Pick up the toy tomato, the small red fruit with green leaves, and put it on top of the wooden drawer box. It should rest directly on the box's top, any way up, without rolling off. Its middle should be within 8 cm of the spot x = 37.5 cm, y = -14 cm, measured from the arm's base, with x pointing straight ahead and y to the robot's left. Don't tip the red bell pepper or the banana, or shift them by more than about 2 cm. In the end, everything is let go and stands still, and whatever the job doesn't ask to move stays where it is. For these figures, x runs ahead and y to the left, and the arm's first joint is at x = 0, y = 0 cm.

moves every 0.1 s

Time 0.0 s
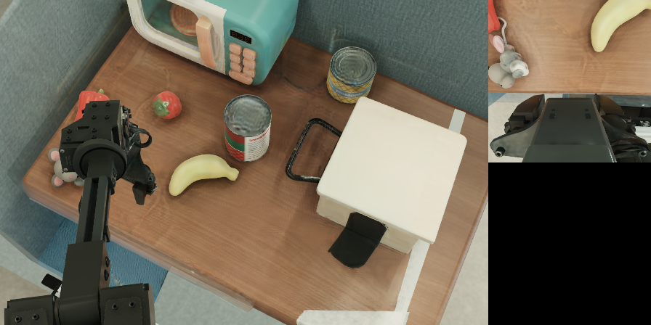C566 R458691327495600494411498545056

R503500513501492500500
R508502527502484499500
R513505546503474499500
R519509558503466498500
R521513560503467498500
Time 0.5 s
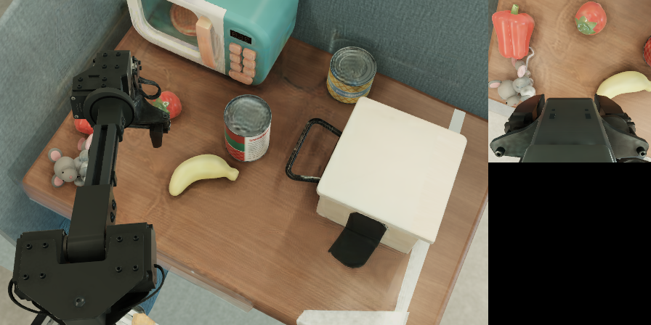C566 R462690347498600499400498501056

R521517556502469498500
R519519546501480498500
R516522538500491499500
R512521525499496499500
R510519516
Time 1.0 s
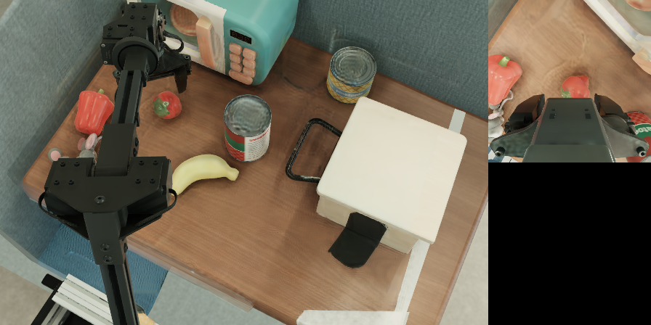C566 R467697366500600501403500474056

R507512508
R507507503
R507504502
R506503502
R506504502
R506504502
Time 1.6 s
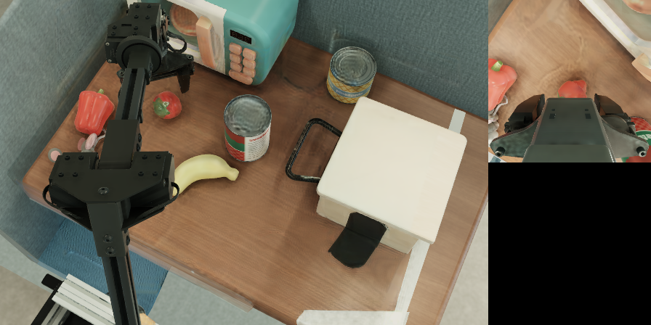C566 R468699366500600500403500474056

R504503501
R503501501
hold
hold
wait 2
R497510499
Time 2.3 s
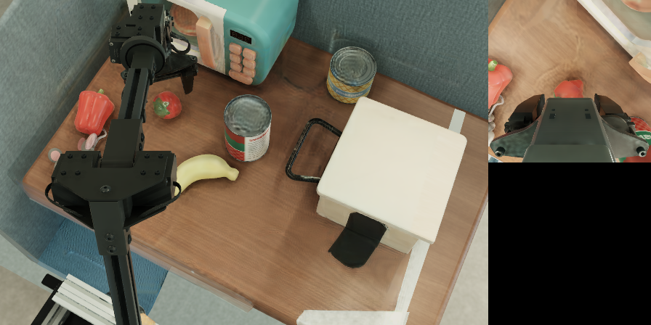C566 R469700367500600500403500474056

R495519499
R494523497
R494524496
R494520495
R495516495
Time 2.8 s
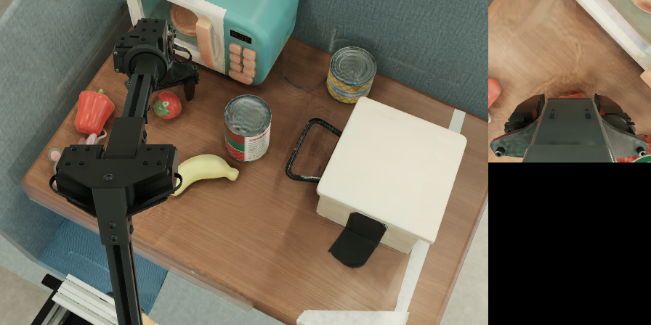C566 R469707368501600502403501474056

R496510496499500500460
R496505496499500500460
R496503496498500500460
R496503496498499500465
R496503496499499500465
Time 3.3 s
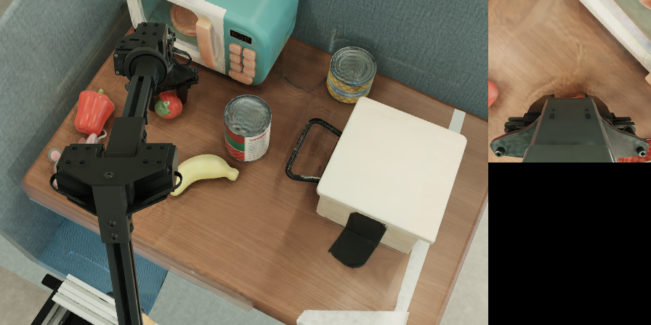C566 R468709368501600502403501474035

R496503497499500500466
R497503497
R497502497
R498502498
R498501498
R498501498
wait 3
R501488499
R502475497
R510457492501501500490
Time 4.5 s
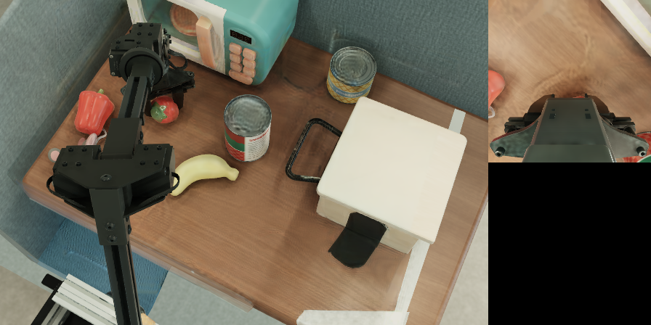C566 R467708366501600498404500473035

R520441489503503500490
R532437483505511500490
R545443477505519500490
R554451473503521499490
R557456472503521499490
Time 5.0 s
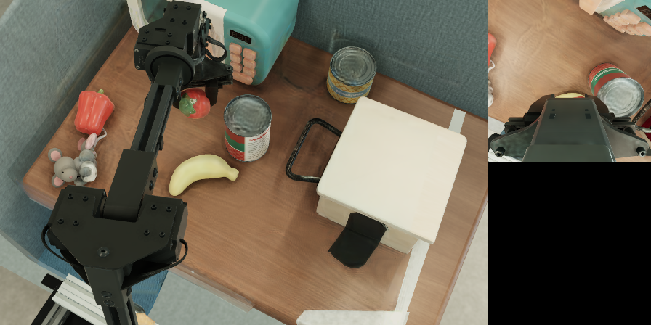C566 R483682353500600498400500494035

R562464472504522499490
R565470472504522499490
R568477473503522499490
R569481474502521499490
R568487478502520499490
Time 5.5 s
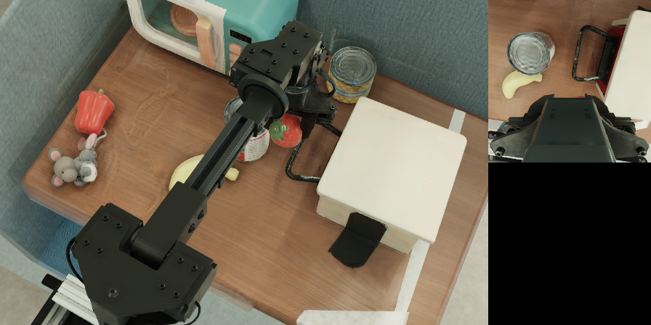C566 R513673339500600498405501530035

R567492483503519498490
R560503486502517499490
R554507488502515499490
R544511492502512498490
R537515494501510498490
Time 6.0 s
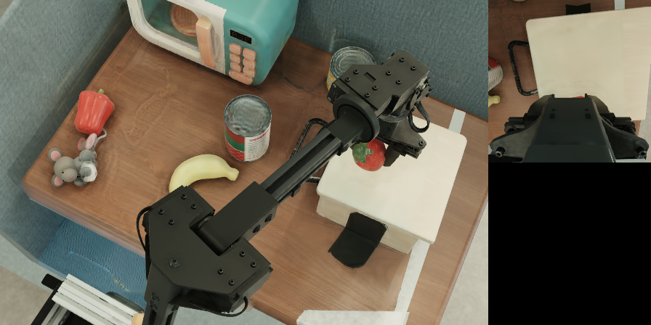C566 R535677333499600497414500551035

R527515497501505499490
R521515498502502498490
R515510498503502498490
R510506498
R508502498
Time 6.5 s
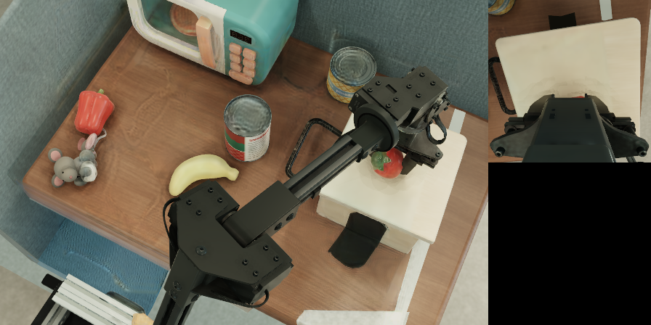C566 R541684333500600499416501555035

R507500497
R507500497
R507500497
R507500497
R507500497
R505500497
R504500498
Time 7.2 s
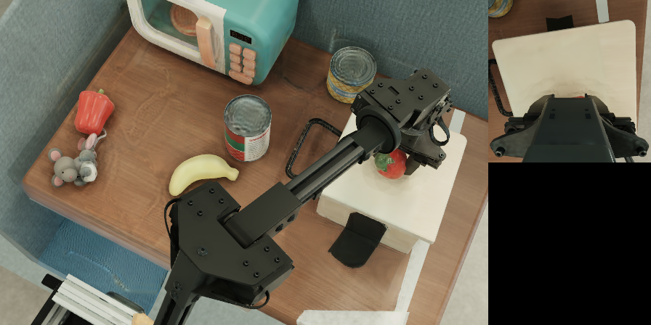C566 R542684333502600500416501555035

R502500499
hold
hold
hold
R500500501500500500522
R500500500500500500522
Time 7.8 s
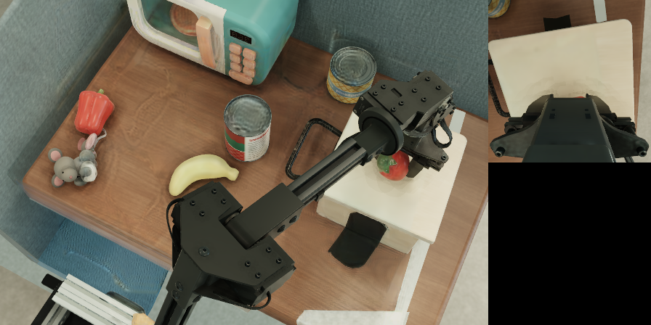C566 R543685333501600500417501556045

R500488500500500500517
R500472501
R500464501
R500460502
R499466502
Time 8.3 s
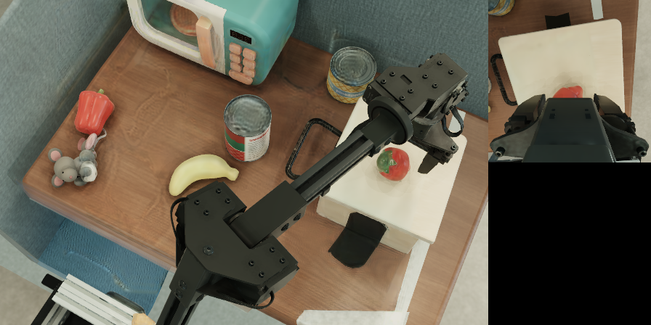C566 R543676332499600497417500556055

R499472501
R499482501
R499488501
R498491501
R498490501
R498490501
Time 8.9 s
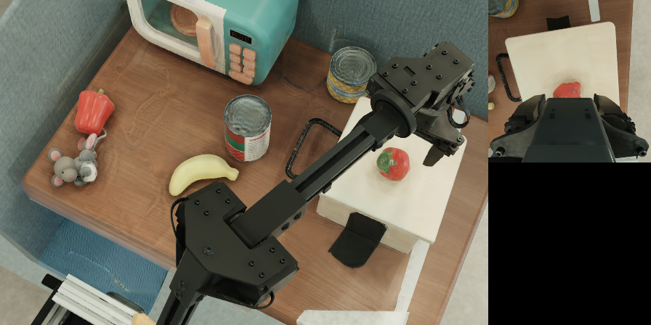C566 R544672332499600498417501555055

R498491501
R498493501
R499495500
R499497500
hold
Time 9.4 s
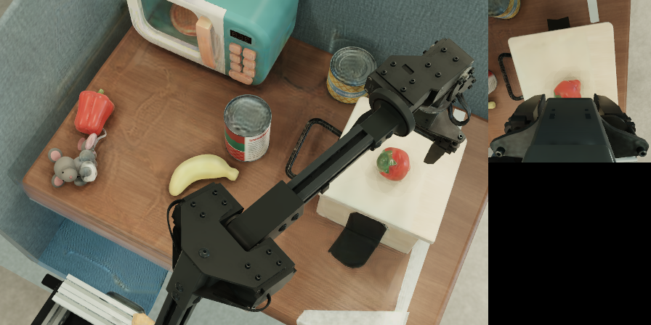C566 R543670332500600499417501555055

hold
hold
hold
hold
hold
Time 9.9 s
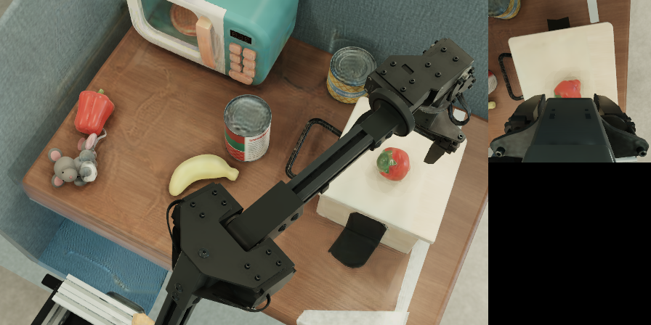C566 R543670332500600499417501555055

hold
hold
hold
hold
hold
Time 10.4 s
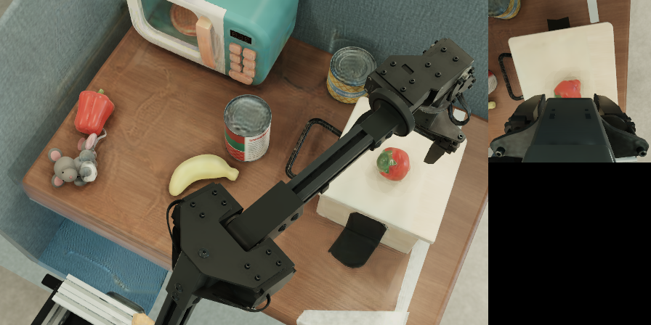C566 R543670332500600499417501555055

hold
hold
hold
hold
hold
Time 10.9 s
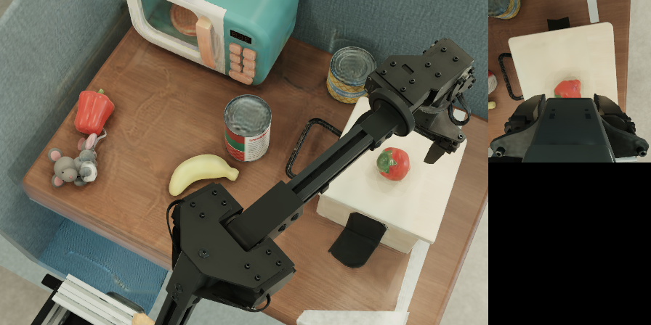C566 R543670332500600499417501555055

done
